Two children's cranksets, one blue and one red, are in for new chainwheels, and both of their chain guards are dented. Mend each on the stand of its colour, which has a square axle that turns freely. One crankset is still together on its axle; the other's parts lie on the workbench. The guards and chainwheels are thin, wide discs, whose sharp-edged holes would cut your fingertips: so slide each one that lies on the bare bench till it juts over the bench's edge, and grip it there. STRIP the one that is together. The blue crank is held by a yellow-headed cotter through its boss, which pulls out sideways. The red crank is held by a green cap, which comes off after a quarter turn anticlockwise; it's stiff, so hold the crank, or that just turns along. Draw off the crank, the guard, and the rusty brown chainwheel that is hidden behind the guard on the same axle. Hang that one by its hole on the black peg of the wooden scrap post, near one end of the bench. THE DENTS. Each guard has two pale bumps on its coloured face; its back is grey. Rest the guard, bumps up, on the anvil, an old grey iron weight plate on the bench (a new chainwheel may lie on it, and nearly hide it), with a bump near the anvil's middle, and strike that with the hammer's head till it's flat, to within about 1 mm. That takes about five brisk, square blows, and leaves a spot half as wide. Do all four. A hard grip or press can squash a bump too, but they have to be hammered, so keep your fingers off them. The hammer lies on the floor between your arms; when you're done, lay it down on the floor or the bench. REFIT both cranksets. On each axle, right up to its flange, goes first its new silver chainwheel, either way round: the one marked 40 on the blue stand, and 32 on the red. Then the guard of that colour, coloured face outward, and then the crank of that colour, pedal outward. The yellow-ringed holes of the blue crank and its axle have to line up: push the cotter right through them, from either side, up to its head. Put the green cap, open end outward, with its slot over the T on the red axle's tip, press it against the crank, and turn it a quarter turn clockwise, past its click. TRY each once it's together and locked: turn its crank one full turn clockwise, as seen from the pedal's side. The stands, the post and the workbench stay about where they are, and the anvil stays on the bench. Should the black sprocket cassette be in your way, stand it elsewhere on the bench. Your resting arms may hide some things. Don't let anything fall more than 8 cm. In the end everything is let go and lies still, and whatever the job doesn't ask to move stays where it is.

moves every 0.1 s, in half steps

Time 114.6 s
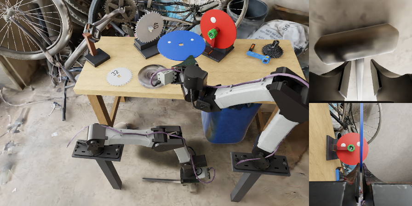C552 R524657425488501599498400500004 L524835362519597484490485402041

L505498503
L495506504
L493506503
L493506503
L489480505
L489454509
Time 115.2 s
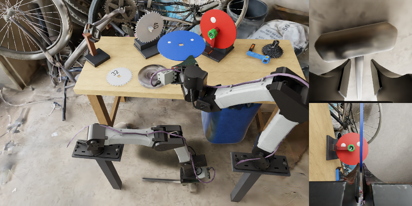C552 R524657425488501599498400501004 L521833361516597483490485402041

L497434510
L524424515503498492500
L536446515504500488500
L525474513503500490500
L510500510502500494500
